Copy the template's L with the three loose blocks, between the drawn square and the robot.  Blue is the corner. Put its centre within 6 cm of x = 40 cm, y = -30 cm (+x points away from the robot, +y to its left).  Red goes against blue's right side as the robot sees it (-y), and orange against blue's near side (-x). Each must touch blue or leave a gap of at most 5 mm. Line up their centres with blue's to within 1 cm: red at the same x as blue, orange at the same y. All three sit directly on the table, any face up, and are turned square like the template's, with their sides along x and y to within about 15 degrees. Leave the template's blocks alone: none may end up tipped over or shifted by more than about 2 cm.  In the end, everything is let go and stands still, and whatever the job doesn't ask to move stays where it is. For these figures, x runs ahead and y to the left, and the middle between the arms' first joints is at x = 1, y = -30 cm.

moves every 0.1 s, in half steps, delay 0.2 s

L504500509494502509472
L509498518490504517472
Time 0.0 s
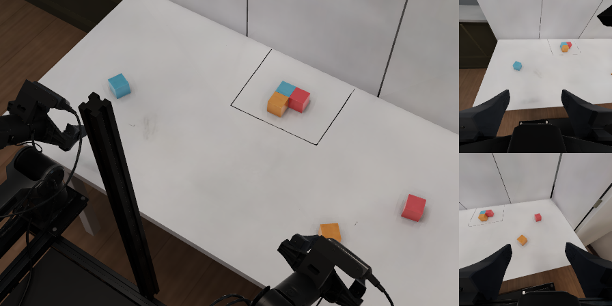C557 R550753363558553562573500432100 L417757442548562562580497440100

L517494540483506528485
L523488558479508536500
L528488574479510536500
L531490584481510534500
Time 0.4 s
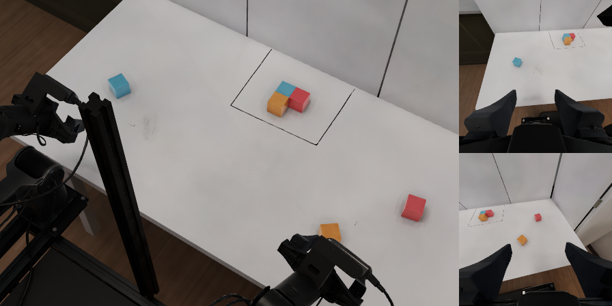C557 R550753363558553562573500432100 L418758445542572555579501439073

L523492570486508525500
L523500573488508521500
L527506575486508518500
L530510583484508519500
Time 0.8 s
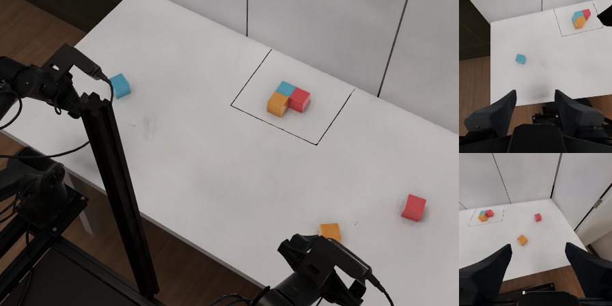C557 R550753363558553562573500432100 L421757457528585544575509435073

L523506563490506513500
L518512564491506512500
L516522571490506513500
L517528582486508515500
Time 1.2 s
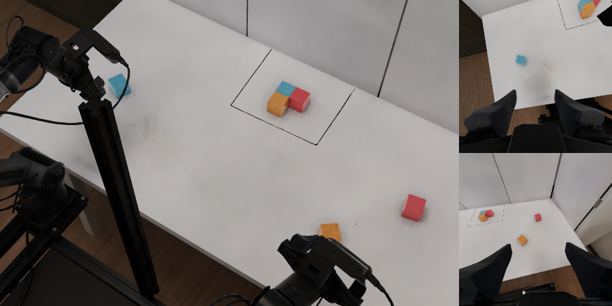C557 R550753363558553562573500432100 L425759468521591535571510431073

L515522566491506512500
L511528564490506510500
L508536567490506510500
L509546576488508511500
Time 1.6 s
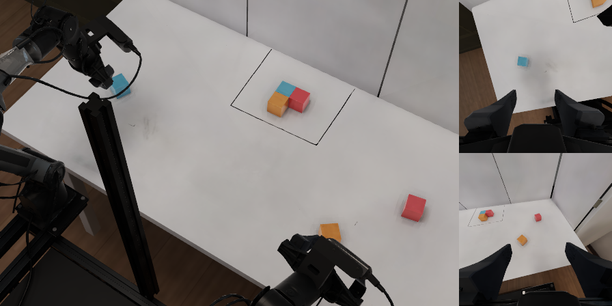C557 R550753363558553562573500432100 L427764478514596526568509427073

L509536558492506509500
L508542557492508509500
L505550559490508510500
L504560565487508510500
